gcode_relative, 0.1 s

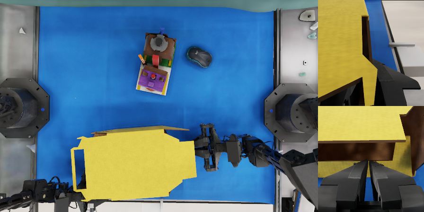R -124 -93 59, -11 99 -3, 99 11 -1, 0. L -268 133 64, 0 -100 -7, -100 0 0, 3. Camera 3 -3 722, 2 0 -100, 2 -100 0

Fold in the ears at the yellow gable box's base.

T1 G91 G1 X9.6 Y0.9 Z-0.4 A0.0 B0.0 C-0.7 S0.5
T2 G91 G1 X0.0 Y0.0 Z0.0 A0.0 B0.0 C0.0 S0.0
